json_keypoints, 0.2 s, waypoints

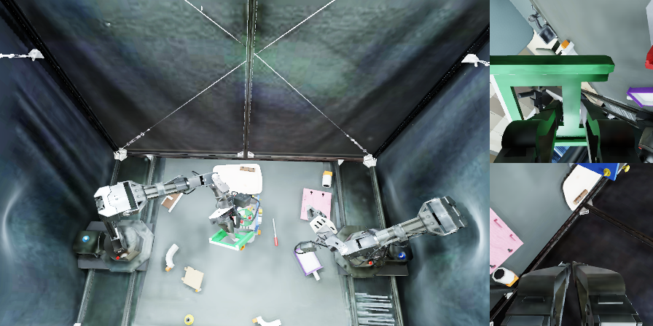R 126 -243 202, 79 38 -48, 17 62 77, 2. L 16 31 207, -78 -40 -48, 63 -52 -58, 17. Camera -212 12 1254, 44 -1 -90, 2 -100 2
{"right": {"points": [30.9, -288.0, 259.4, 124.3, -249.6, 193.7, 128.0, -235.9, 210.7]}, "left": {"points": [110.0, 79.0, 264.7, 28.1, 21.5, 195.9, 4.7, 40.9, 217.8]}}

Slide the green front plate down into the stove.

{"right": {"points": [26.2, -280.8, 243.1, 123.4, -231.6, 191.6, 121.9, -217.0, 207.1]}, "left": {"points": [129.8, 61.7, 280.2, 46.2, -0.7, 220.2, 33.1, 7.9, 232.7]}}
